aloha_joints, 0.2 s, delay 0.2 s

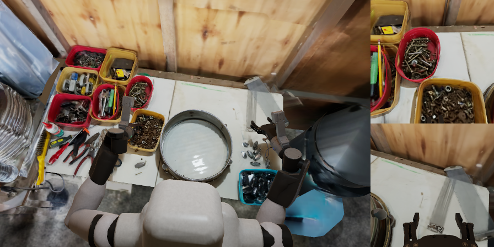R joints -6 14 25 -116 -12 52 50, 468 -320 159, 80 22 -56, 26 -96 -1, 70. L joints -3 38 9 -118 -85 67 53, 442 262 113, 56 -5 -83, -9 -100 0, 14. Camera 57 19 1159, 36 1 -93, 5 -100 1
[-0.057, 0.658, 0.163, -2.065, -1.491, 1.167, 0.932, 0.19, -0.100, 0.243, 0.437, -2.030, -0.209, 0.900, 0.873, 1.00]

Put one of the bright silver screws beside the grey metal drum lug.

[-0.859, 0.719, 0.965, -1.597, -2.121, 0.486, 1.394, 0.19, -0.100, 0.243, 0.437, -2.030, -0.209, 0.900, 0.873, 1.00]
